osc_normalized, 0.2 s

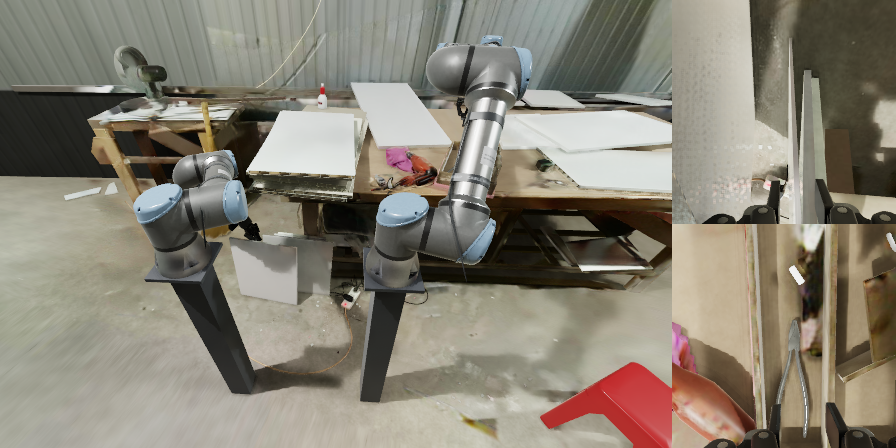R 705 -690 1053, -1 0 -100, -41 -91 1, 33. L 659 349 361, -19 -51 -84, 98 -11 -16, 27. Camera -571 -171 1483, 78 4 -62, 5 -100 0

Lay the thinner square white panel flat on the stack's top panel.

[0.000, 0.000, 0.000, 0.000, 0.000, 0.000, 0.25, -0.003, -0.059, -0.001, 0.000, 0.000, 0.000, 0.38]
